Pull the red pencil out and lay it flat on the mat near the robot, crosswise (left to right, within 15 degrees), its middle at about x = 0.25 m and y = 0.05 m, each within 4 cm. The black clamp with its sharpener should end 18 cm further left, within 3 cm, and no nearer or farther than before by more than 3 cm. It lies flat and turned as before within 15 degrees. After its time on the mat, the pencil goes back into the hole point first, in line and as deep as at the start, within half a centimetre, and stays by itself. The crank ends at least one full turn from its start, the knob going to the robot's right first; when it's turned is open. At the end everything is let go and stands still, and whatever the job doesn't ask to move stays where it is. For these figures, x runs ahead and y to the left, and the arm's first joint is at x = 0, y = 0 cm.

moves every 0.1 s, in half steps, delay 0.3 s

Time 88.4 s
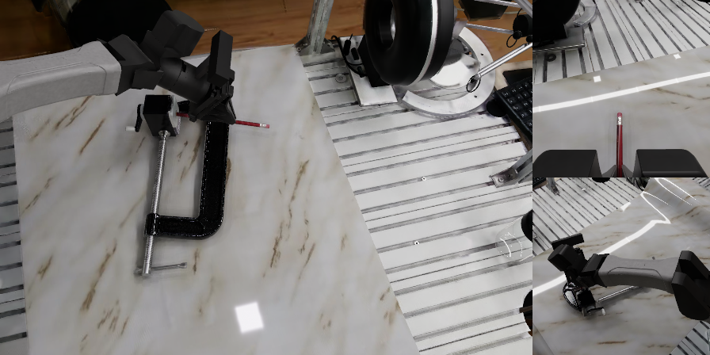C563 R498693376581558496496499400005

R474502503501500513495
R483496503501500509495
R488498503
R492498502
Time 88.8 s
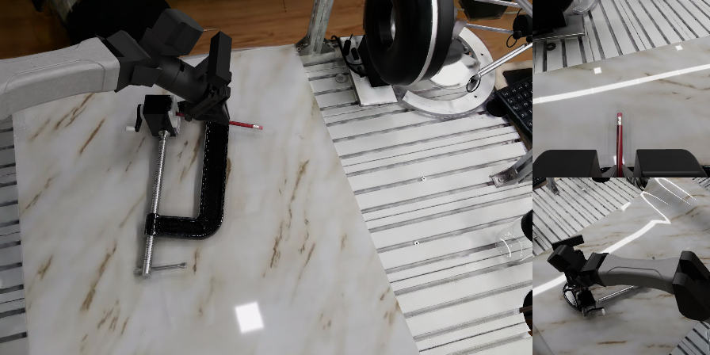C563 R495694376578563496496499400005

R495496503
R495494503
R497494502
R497494502
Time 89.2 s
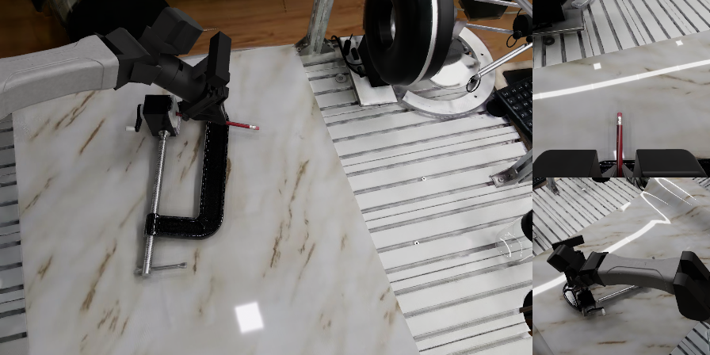C563 R494695376576565496496499400005

R499494503
R499496503
R501496502
hold
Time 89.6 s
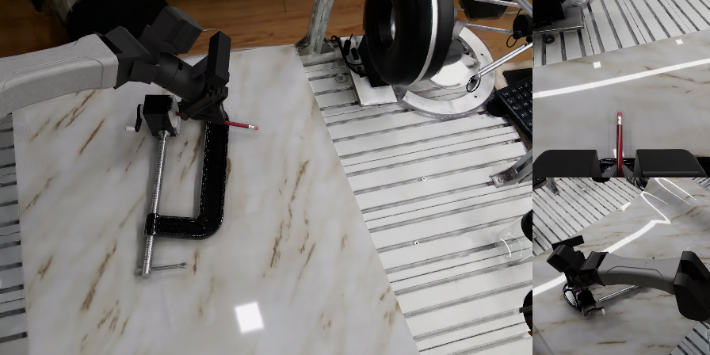C563 R493695376575566496496498400005

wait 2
R502498499500500500519
R500498500500500500519
R500498500500500500517
hold
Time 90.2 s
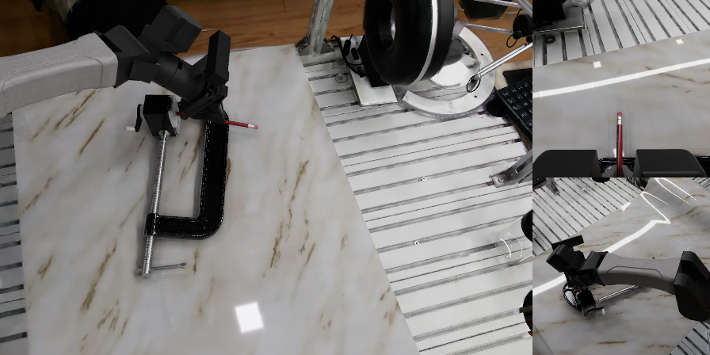C563 R493694376575566496496498400005

hold
hold
hold
R500482500499500498505
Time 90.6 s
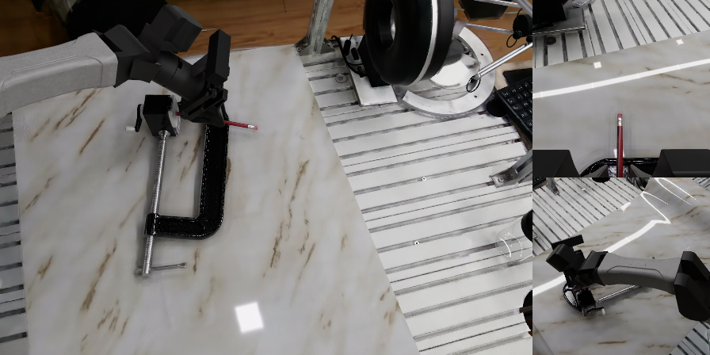C563 R493694376575566496496499400024

R500462500501500497505
R500436500500500496512
R499414498500500493508
R485394497500500493518
R467384496499500494512
R450380494499502494522
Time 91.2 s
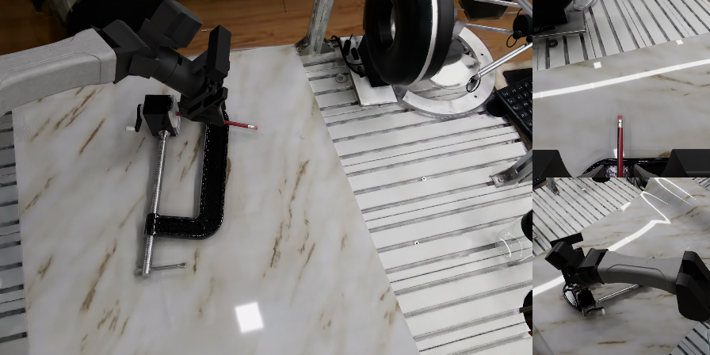C563 R494691377576565496496499400035

R439386494497502495513
R441406490497504495516
R450428485496506498507
R471462478495506499505
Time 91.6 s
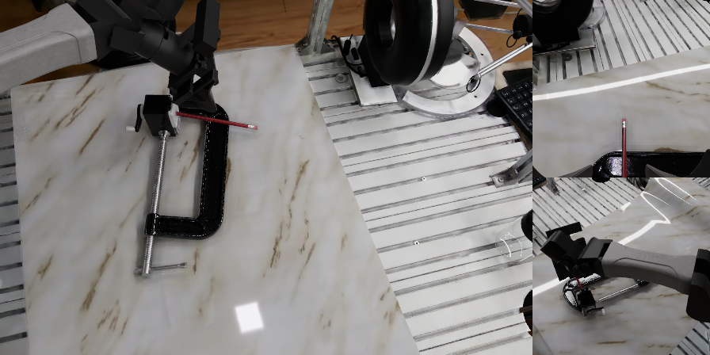C563 R489675378577564499498500400062

R488486475493508500500
R498498476493508500500
R499500478493506500500
R501498481495506499500
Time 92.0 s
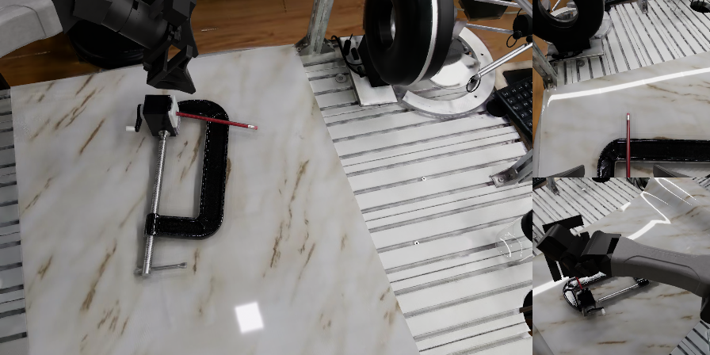C563 R481664380578563501499502400074

R503496482496506498500
R503496485496506498500
R502498487
R499498491
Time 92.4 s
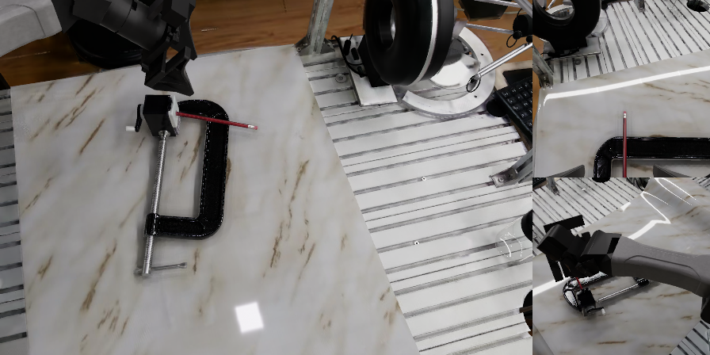C563 R481664379577563499498500400074

R501498495
hold
hold
hold
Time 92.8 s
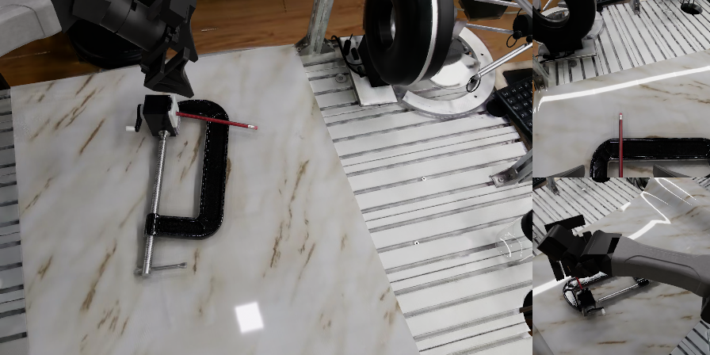C563 R481664377578562496496499400074

hold
hold
hold
hold
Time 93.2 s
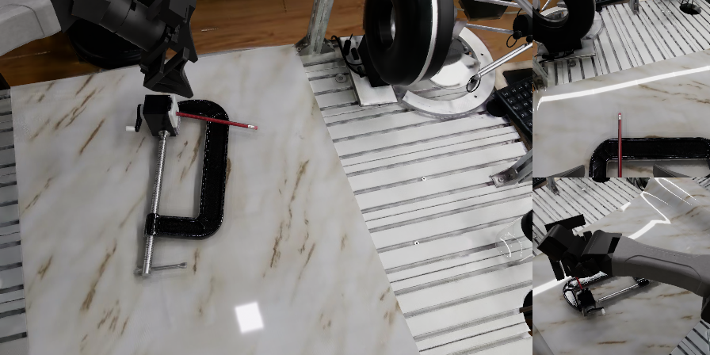C563 R481664377578562496496498400074

hold
hold
hold
hold
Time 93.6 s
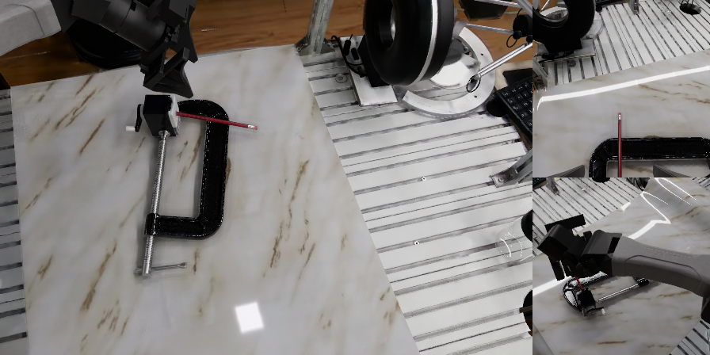C563 R481664377578563496496498400074

hold
hold
hold
hold
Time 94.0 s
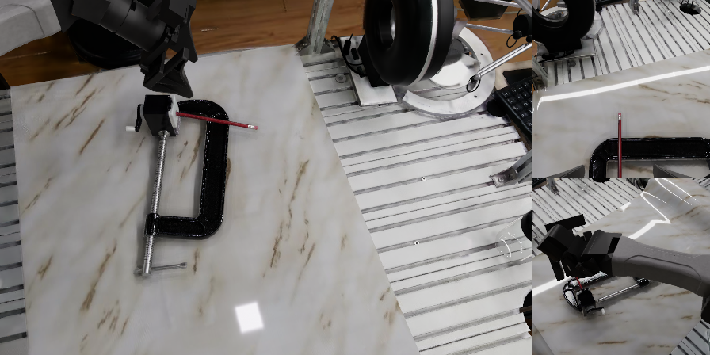C563 R481664377578563496496498400074

done
